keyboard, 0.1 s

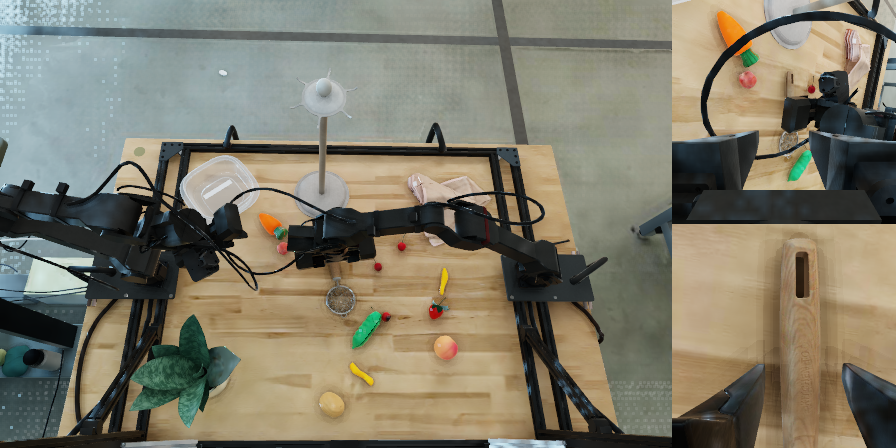R 28 1025 359, 0 99 14, 99 -2 16, 41. L -180 841 334, 65 73 23, 71 -68 16, 42. Camera 1052, 3 91 40, 100 -3 0

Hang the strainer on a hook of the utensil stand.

R> f2 x1
